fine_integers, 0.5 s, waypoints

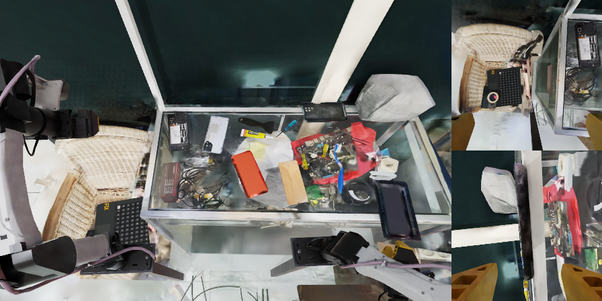R 0 -503 11, 96 -26 -13, -11 8 -99, 52. L 271 354 307, 47 0 -88, 2 -100 1, 94. Camera -96 -16 865, 46 0 -89, -3 -100 -1
-34,-50250,1121,-11047,15306,-12939,5221,27137,35413,30677,30411,308,7625,9400

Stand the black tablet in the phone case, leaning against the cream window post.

6137,-52580,925,-11416,15329,-13335,5344,27148,35411,30694,30408,299,7640,9400
